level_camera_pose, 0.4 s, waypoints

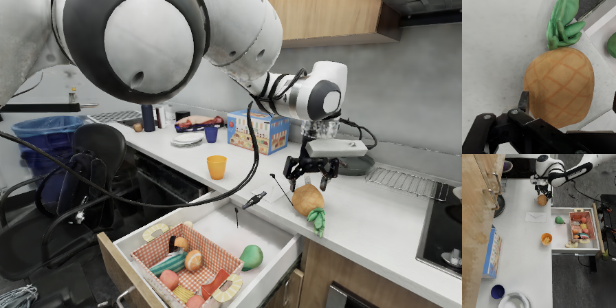R 222 344 575, -4 100 0, -99 -4 -11, 88. Camera 616, 0 37 93, 100 0 0
R555586394496600500401496489088

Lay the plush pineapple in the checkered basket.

R557596395500600500401500489088
